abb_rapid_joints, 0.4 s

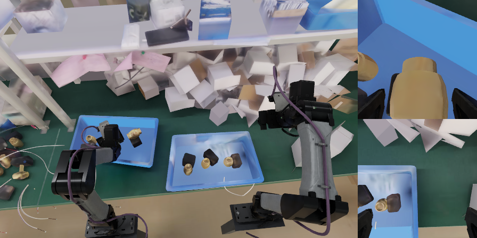R joints -14 75 91 -78 -5 -12, 278 -364 320, 47 -2 -88, -1 -100 2, 90. L joints -4 102 40 21 -26 -20, 415 353 75, 71 39 -59, 47 -88 -1, 65. Camera -105 14 965, 55 -3 -83, -9 -100 -2
T_ROB_R: MoveAbsJ [-13.9,74.9,90.8,-78.0,-5.3,-12.3], vmax, fine, tool0;
T_ROB_R: g_MoveTo 89.6;
T_ROB_L: MoveAbsJ [-4.3,101.8,39.7,20.9,-26.2,-20.2], vmax, fine, tool0;
T_ROB_L: g_MoveTo 64.7;

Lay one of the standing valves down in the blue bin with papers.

T_ROB_L: MoveAbsJ [-3.7,101.6,39.9,21.4,-24.4,-18.7], vmax, fine, tool0;
T_ROB_L: g_MoveTo 53.7;
